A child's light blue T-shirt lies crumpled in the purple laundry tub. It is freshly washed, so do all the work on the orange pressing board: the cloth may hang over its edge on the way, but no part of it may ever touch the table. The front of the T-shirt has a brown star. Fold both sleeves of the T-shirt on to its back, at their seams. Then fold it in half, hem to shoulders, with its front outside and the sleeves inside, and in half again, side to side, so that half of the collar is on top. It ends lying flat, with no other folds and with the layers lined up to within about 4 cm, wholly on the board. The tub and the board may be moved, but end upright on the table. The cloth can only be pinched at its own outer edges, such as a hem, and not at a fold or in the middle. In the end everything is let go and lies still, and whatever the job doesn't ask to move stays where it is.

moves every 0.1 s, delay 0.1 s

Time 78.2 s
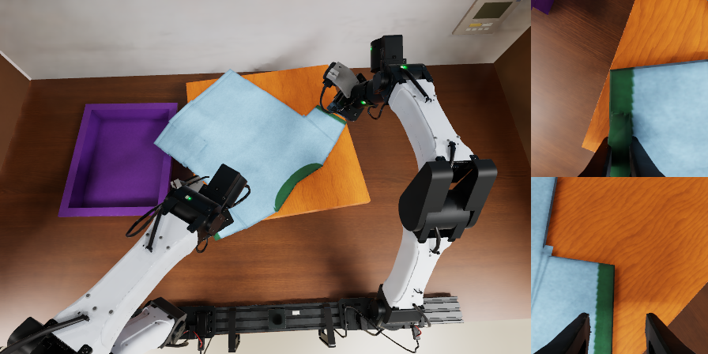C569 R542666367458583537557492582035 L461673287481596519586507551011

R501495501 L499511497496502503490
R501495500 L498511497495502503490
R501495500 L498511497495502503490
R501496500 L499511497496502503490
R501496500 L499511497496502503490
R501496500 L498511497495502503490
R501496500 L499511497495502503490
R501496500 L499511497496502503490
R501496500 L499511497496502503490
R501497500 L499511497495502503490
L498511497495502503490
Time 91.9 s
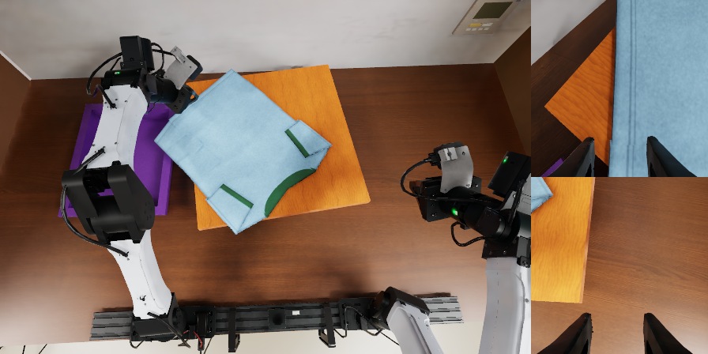C569 R576643301486578561598500522033 L446666375536578551575508435033

R499501497
R499501498
hold
hold
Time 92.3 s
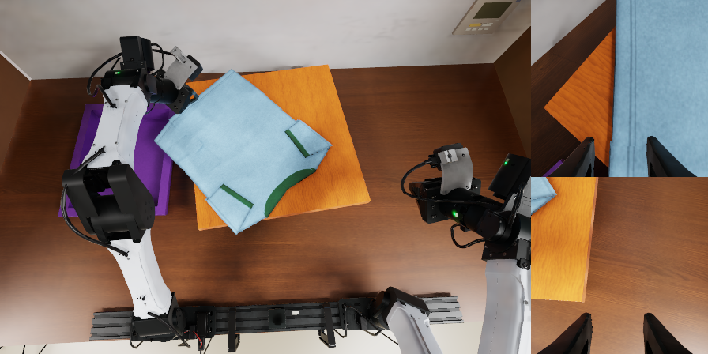C569 R576643300485577562597501523033 L446666375536578551575508434033

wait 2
L502506503504504497500
L505513505507508494500
L508523501503508494500
L512531496497506496500
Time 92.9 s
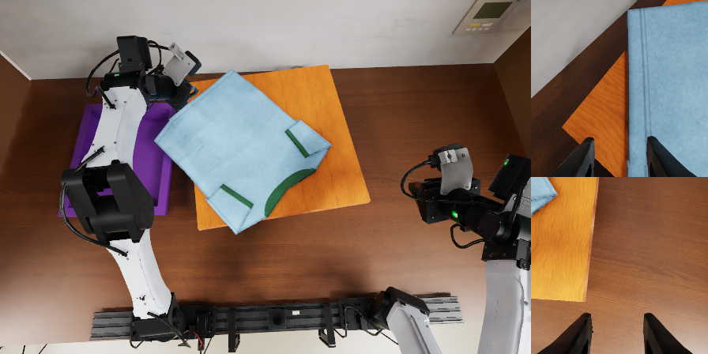C569 R576643300485577562597501523033 L446665379541571557573513432033

L513535497496504497500
L513541497496503498500
L512543494494503499500
L511543491493502499500
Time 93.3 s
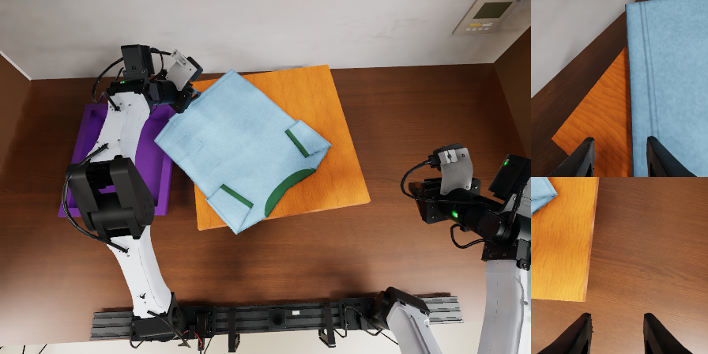C569 R576643300485577562597501523033 L447671381543569558572513432033

L510532490494502499500
L509532488493502500500
L508532486492501500466
L508532486491501500466
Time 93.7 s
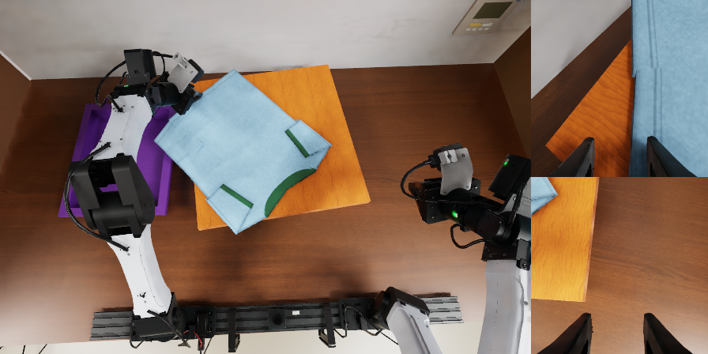C569 R576643300485577562597501523033 L448672382545567559571513431013

L506530487491500501488
L505530487491500502489
L504530487491500502489
L504529487491500502490
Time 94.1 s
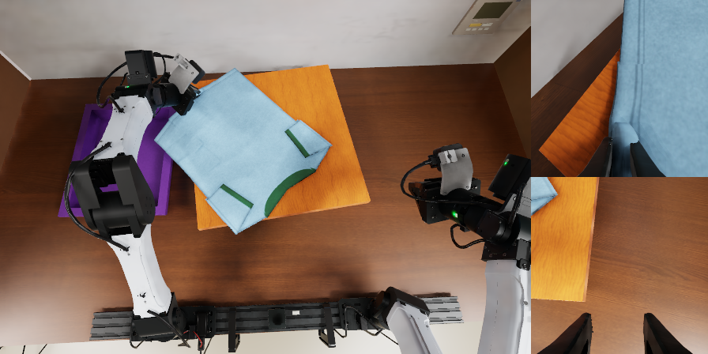C569 R576643300485577562597501523033 L448673382546567559571513430012

L504529488491500502490
L504529488492500502490
L504529488492500502490
L503528489492499502490
L501528489492499502490
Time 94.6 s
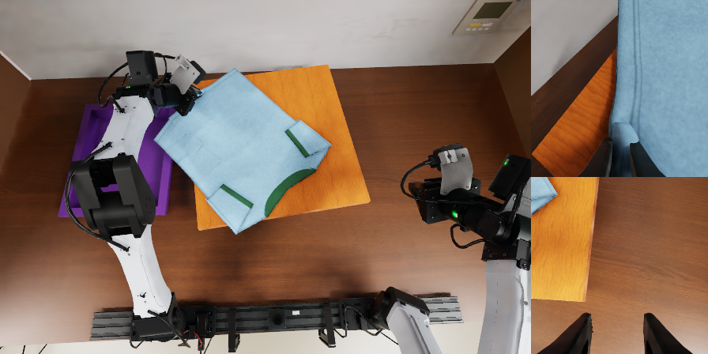C569 R576643300485577562597501523033 L449673382547567558570512429012

L500528489492499502490
L500528489492499502490
L499528490492498502490
L499528490492498502490
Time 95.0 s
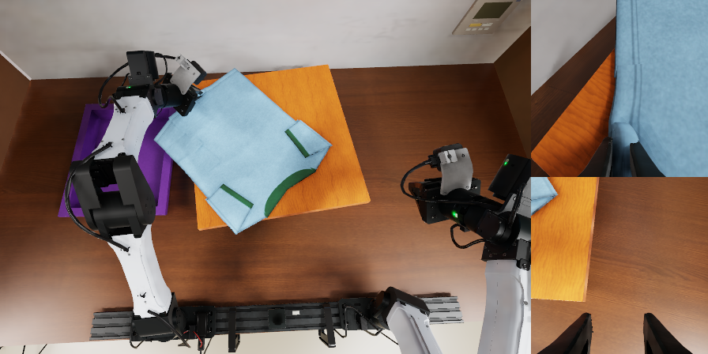C569 R576643300485577562597501523033 L450673381547566558570512429012

L500512491493498504490
L501495492494498505490
L506469493498498507490
L510445495503498509490
L517426490509499511490
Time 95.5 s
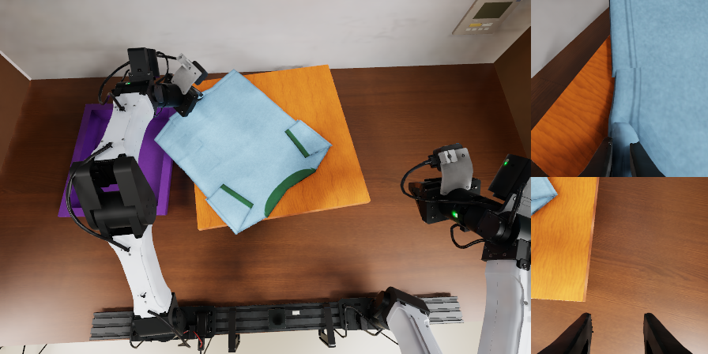C569 R576643300485577562597501523033 L451672378544573552570508429012

L522408486515499512490
L531396478519500511490
L536395469519500510490
L540413459516499509490
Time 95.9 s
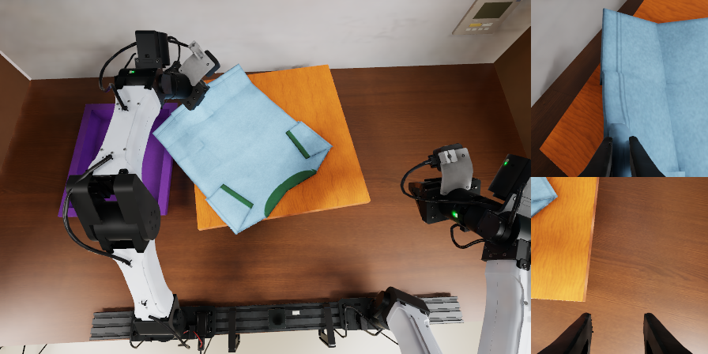C569 R576643300485577562597501523033 L461650372536572559567524429012

L542432454512498507490
L544448450510497506490
L545453448510496505490
L544462447512495505490
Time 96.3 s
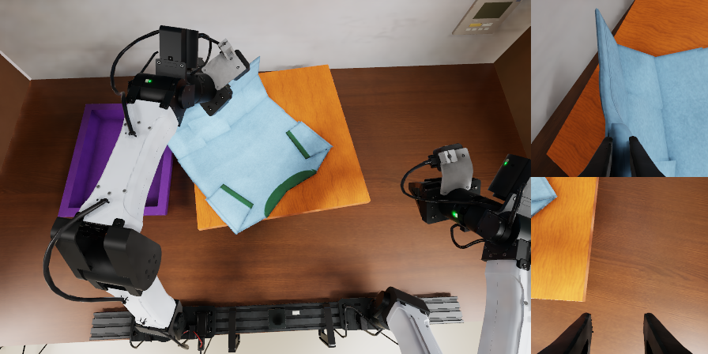C569 R576643300485577562597501523033 L478638356531572562561535429012

L543468448514494505490
L541483448514494506490
L539494450515493507490
L534507453516493508490
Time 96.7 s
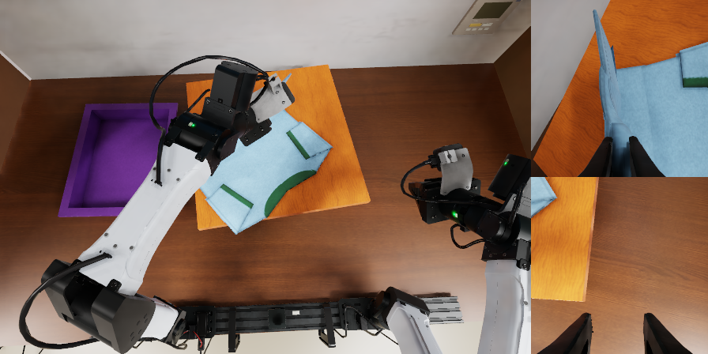C569 R576643300485577562597501523033 L497638338527567569554549432012

L531514455517492508490
L524523460517491509490
L521528463518491509490
L515530470517491508490
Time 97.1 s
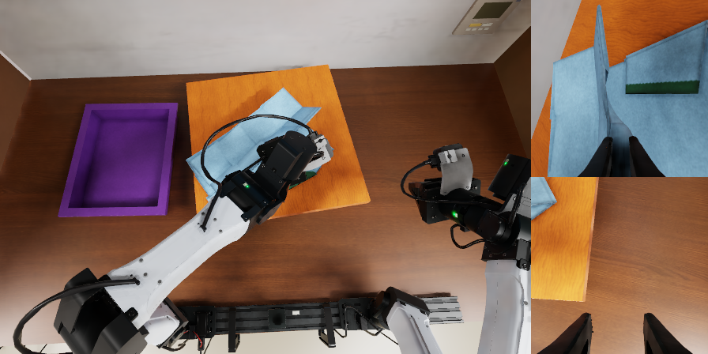C569 R576643300485577562597501523033 L512651323521559578546565439012

L511533476515492507490
L504528485511492506490
L500523490507493505490
L496507496505494502514
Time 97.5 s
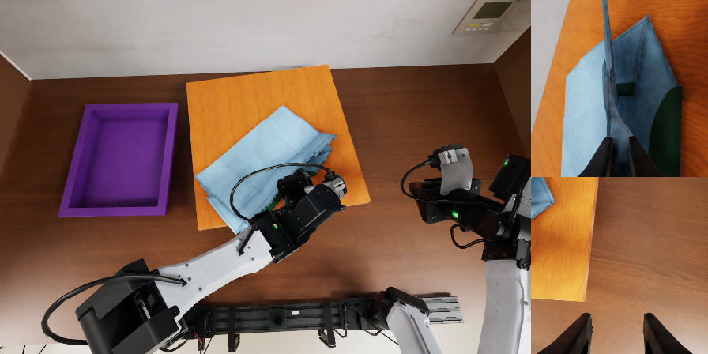C569 R576643300485577562597501523033 L518664315515551585541575448012

L495497500504494499508
L496492501504495497500
L497491501503496496500
L497491501503497496500
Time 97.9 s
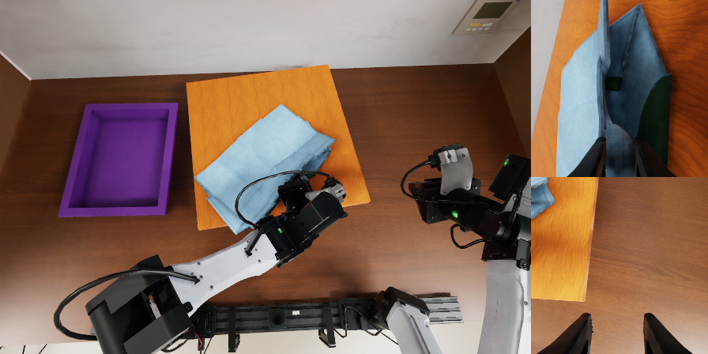C569 R576643300485577562597501523033 L517665315511550586540577450019

L498491501502497496500
L499492501502498496500
L500492500502499497514
L500493500501499498514
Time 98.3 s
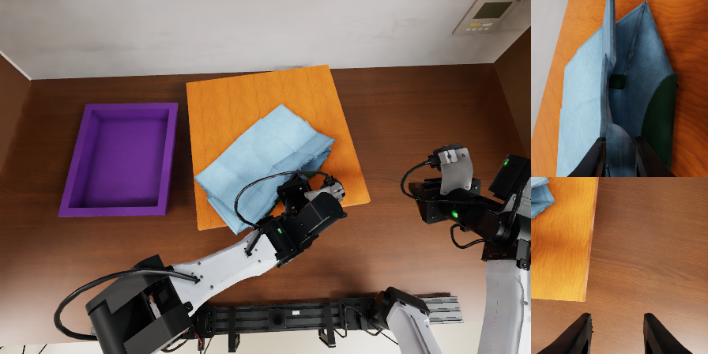C569 R576643300485577562597501523033 L517665315510548587543577452026

L500494500501500499507
L500494499
L500494499
L500495499
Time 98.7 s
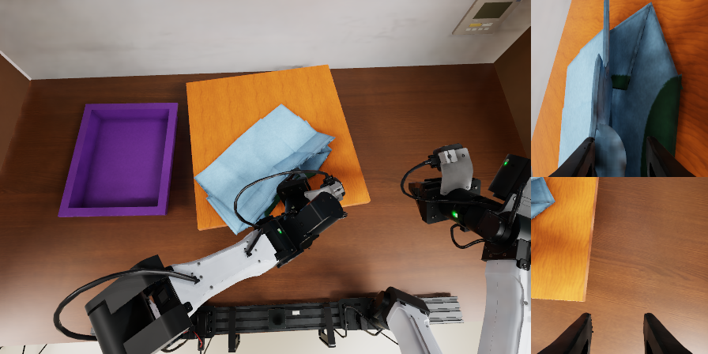C569 R576643300485577562597501523033 L516664315510548587544577453033

R484503500500498501500 L498487487
R468506500499495501500 L496478475
R446509501499493501500 L477472472495496497500
R436510502500493501500 L458472478491490493500
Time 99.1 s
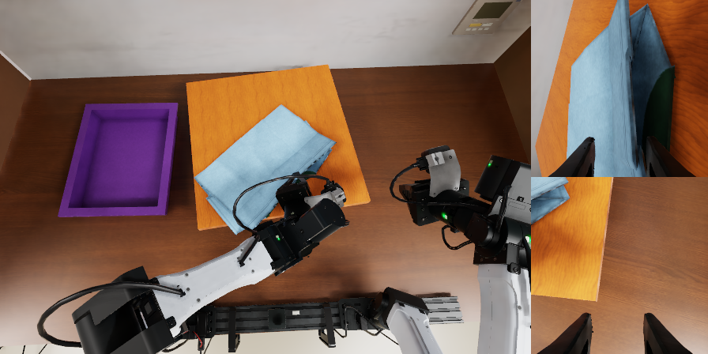C569 R568644299481578560596501529033 L515660309510550586540577451033

R432513501499495502500 L442475487488484489500
R434514501498498502500 L437478493487482485500
R435515502498499502500 L433482497486480481500
R435517504498500501500 L433485498485481479500
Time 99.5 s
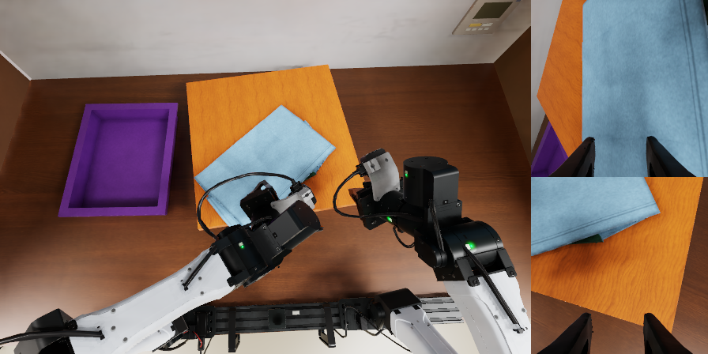C569 R539648299469577556588502547033 L490652302498562578553567448033

R434518504498499501500 L432489497484481477500
R433518504499499501500 L434492496484483476500
R432517504500498502500 L436493494486484474500
R431515504500497502500 L438492494489486473500
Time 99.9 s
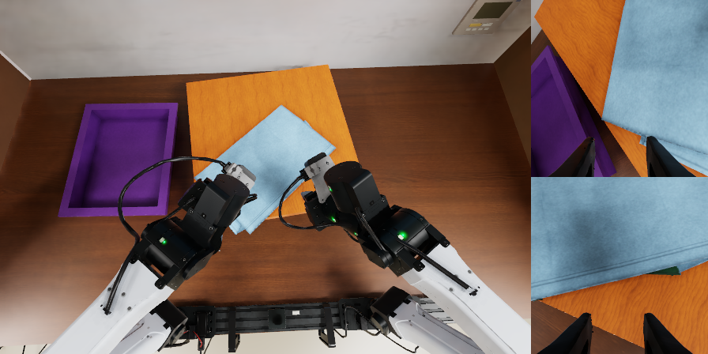C569 R514655299463577552584504555033 L461648301491574567579546459033

R429511505501496503500 L441491494492488472500
R425504507502494505500 L443490495494490472500
R421500507503493507500 L449487497498493473500
R420501505503492507500 L454482501503496473500
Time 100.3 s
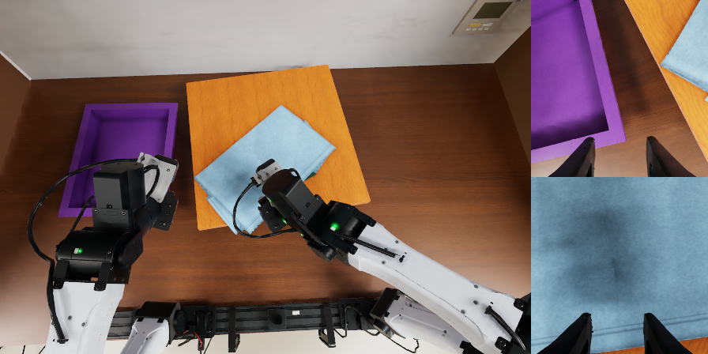C569 R494661300458577548579505561033 L436648297493581559595523481033

R423502503502492507500 L470483505505500478500
R427502503502493507500 L482486507506504483500
R442499503502494507500 L498487508506507489500
R454497501501495506500 L503488508505507494500
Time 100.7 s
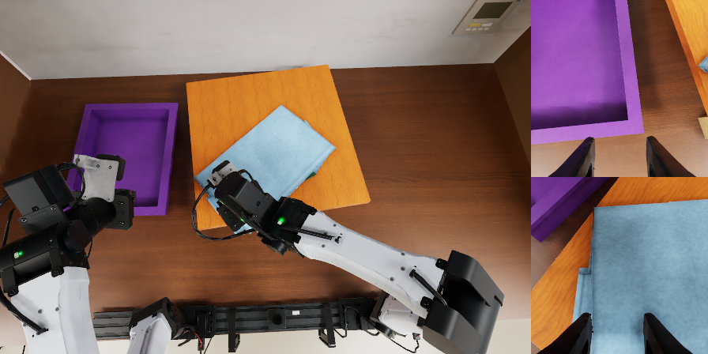C569 R469666301449574544572509569033 L423646296503580560600502492033

R470494500501497505500 L505489508504507496500
R478492499501498504500 L502490506503505497500
R483492499500498504500 L501491506502504498500
R484492499500498504500 L500491506502503499500
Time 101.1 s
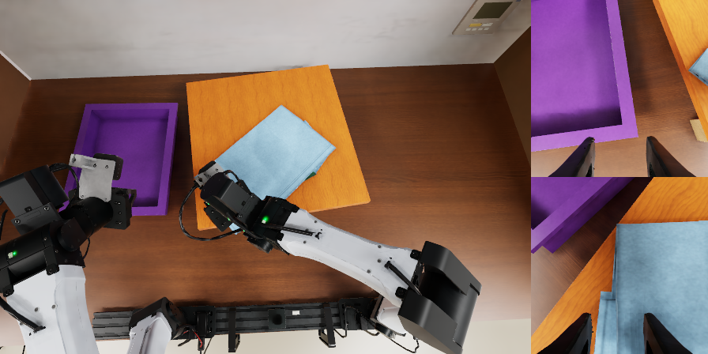C569 R466666301448573544571509570033 L424645297507579561599499489033

R485493499500498503500 L500493505502503499500
R486493499500499503500 L500497502
R489495498
R493497498
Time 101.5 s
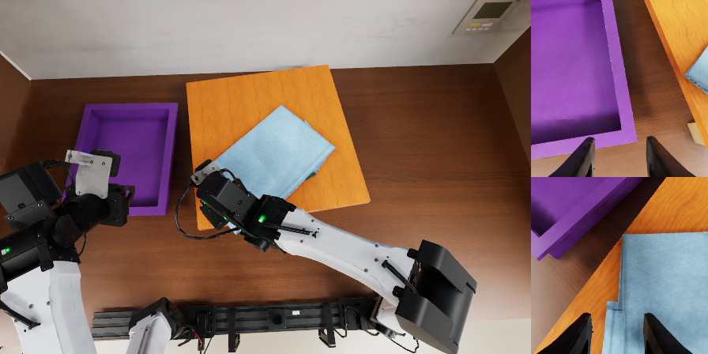C569 R463665301446572544571510570033 L424643298510578562599499486033

R496499500
R498499500
hold
hold
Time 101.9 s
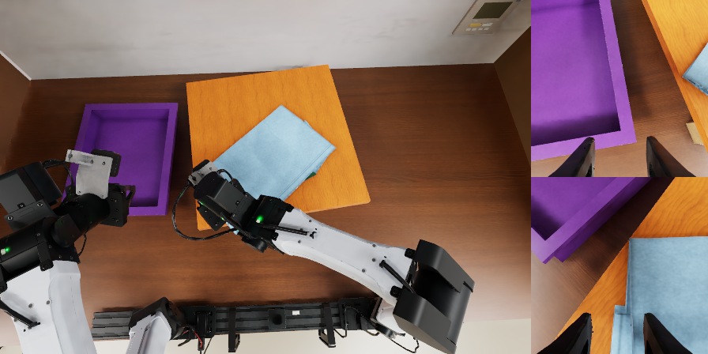C569 R462664301446572544570511570033 L424643298510578562599499486033

hold
R497505506504504503500
R495511512507509506500
R498523513505509503500
R506538513501508496500
R508544512500506494500
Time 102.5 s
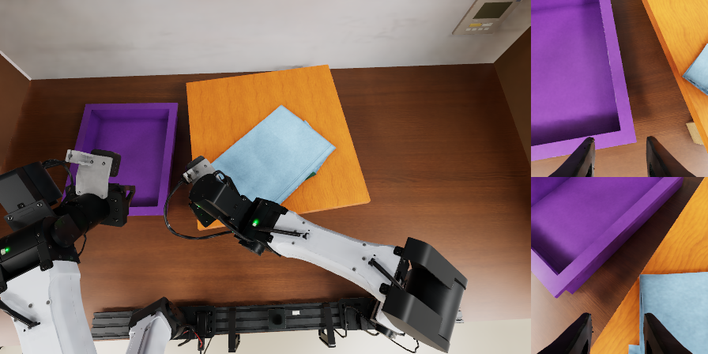C569 R456664305440562551572514568033 L424643298510578562599499486033

R508544510500505494500
R512543507499504494500
R515543505499504494500
R516533503499504494500
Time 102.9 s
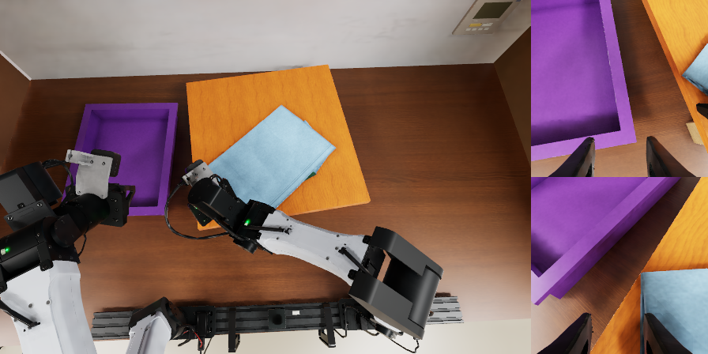C569 R453671307439560553572514567033 L424643298510578562599499486033

R518531500498503492500
R519531499497503491467
R520531500497503491467
R519529500497503492490
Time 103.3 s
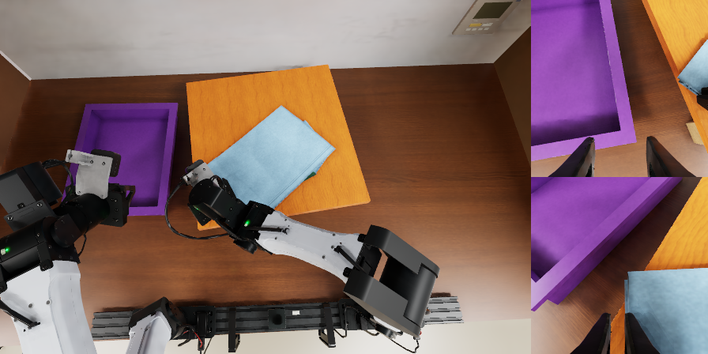C569 R453672308440559554573514567000 L424643298510578562599499486033

R519528499497502492500
R517528497497502492500
R515526497496501493500
R515525496496501493500
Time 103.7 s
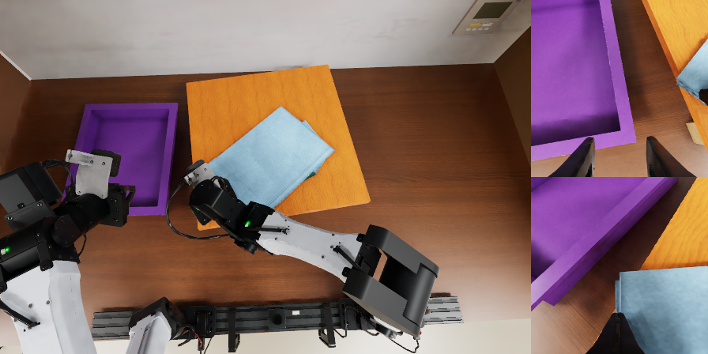C569 R453672308440558555574513566000 L424643298510578562599499486033

R514525496496500493500
R514525496496500493500
R514525496496500493500
R514525496496500493500
R514525496496500493500
R514525496496500493500
R514525496496500493500
R512519496496500493500
R510513497496500493500
R507504498496500493500
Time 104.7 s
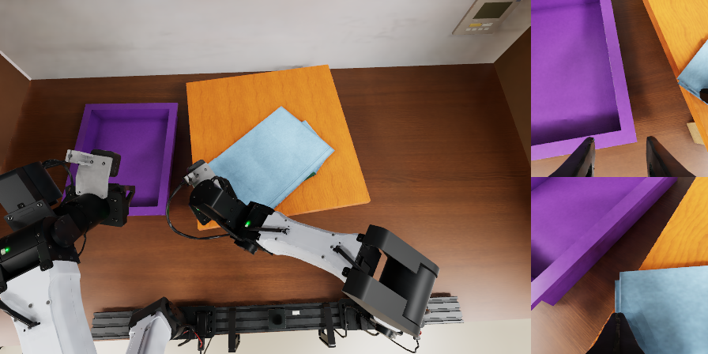C569 R454672308441559555574513566000 L424643298510578562599499486033

R503495499497500494500
R501486499498500496514
R500477500499501499512
R500469500500501501526
